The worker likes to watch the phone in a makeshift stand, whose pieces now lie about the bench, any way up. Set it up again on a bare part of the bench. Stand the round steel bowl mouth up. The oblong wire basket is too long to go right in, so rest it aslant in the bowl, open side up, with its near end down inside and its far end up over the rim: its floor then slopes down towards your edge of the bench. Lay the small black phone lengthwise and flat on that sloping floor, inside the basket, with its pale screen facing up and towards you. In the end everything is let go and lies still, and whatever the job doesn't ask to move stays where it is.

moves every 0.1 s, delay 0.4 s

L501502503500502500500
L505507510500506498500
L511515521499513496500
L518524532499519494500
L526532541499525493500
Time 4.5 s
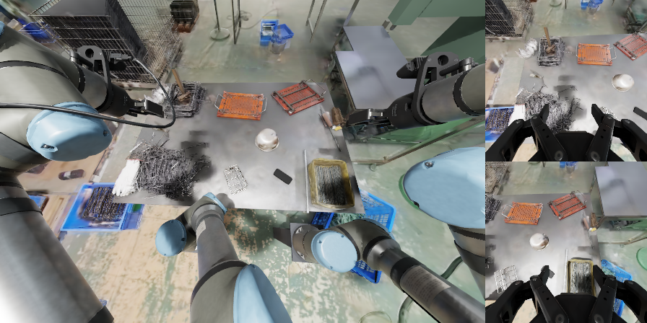C566 R589590322502589545600501495088 L418587336501588547600502494088

L534539546501529491500
L542546549502533489500
L551552549503536486500
L559557548505537485500
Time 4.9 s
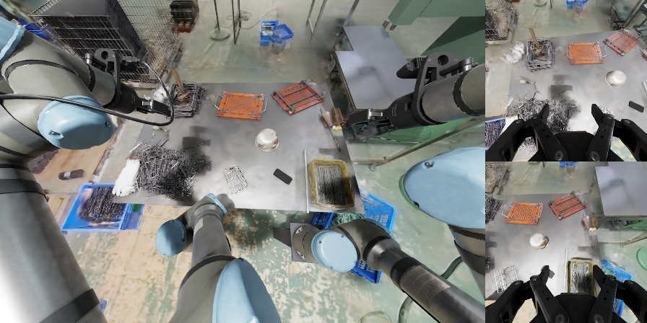C566 R589590322502589545600501495088 L423593344514588545597497477088

L566562544506537483500
L571565538509535482500
L575568530509533481500
L577568522511530480500
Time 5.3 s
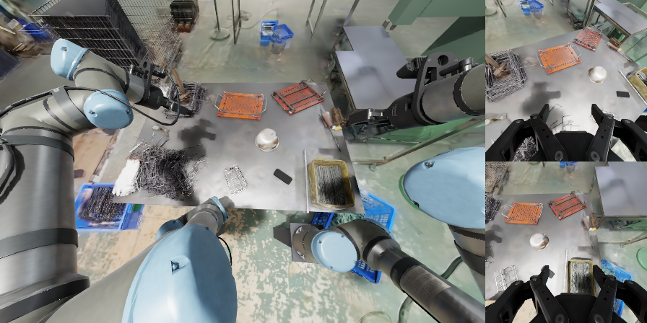C566 R589590322502589545600501495088 L438610362544582536578485439088

L578568514511527480500
L575566506511524479500
L571563499511520480500
L564559494510516482500
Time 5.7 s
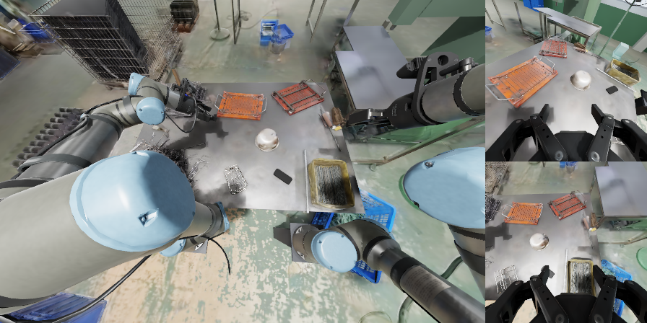C566 R589590322502589545600501495088 L464634376573566518540480410088

L557553490509512484500
L549547488507509486500
L539539488506507488500
L529529489505505492500
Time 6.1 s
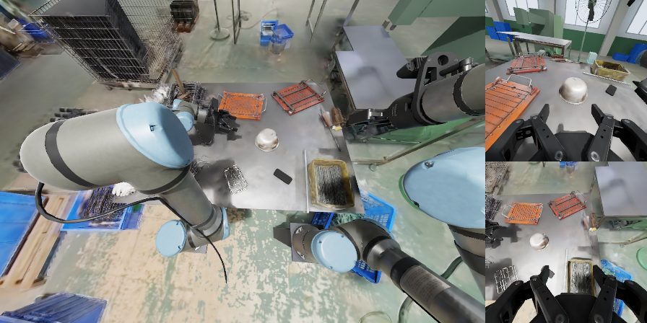C566 R589590322502589545600501495088 L491657378590543502507488401088

L517518493503503495500
L507507497
L502502499
hold
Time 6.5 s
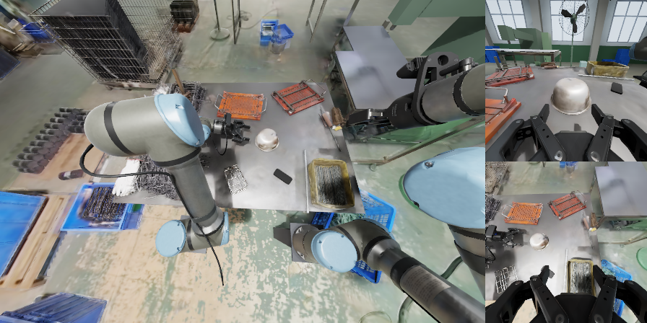C566 R589590322502589545600501495088 L508674375596528494495498400088

hold
hold
R499501501
R495505506499497500500
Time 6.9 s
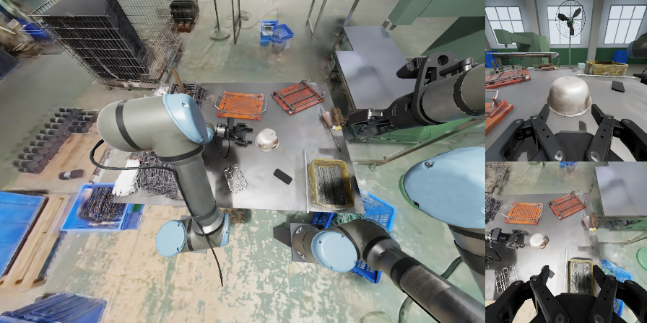C566 R589590322502589545600501495088 L511677373597525493493500400088

R489510513498493501500
R484516520496489502500
R480522525496486502500
R476527530495483503500
R472532534496480504500
R471537537496477505500
